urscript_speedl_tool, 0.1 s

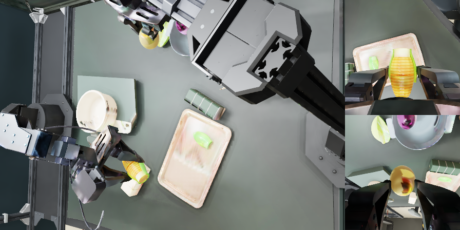R -438 569 224, -34 89 -29, 85 16 -50, 33. L -472 567 -73, 32 91 -28, -65 0 -76, 41. Camera 746, -55 84 6, 84 55 0

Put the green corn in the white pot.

speedl(in_tool([-0.059, -0.046, -0.027, 0.18, -0.42, -0.07]), a=5) # right
rq_move(125) # right
speedl(in_tool([-0.118, 0.021, -0.083, 0.00, -0.07, 0.05]), a=5) # left
rq_move(87) # left
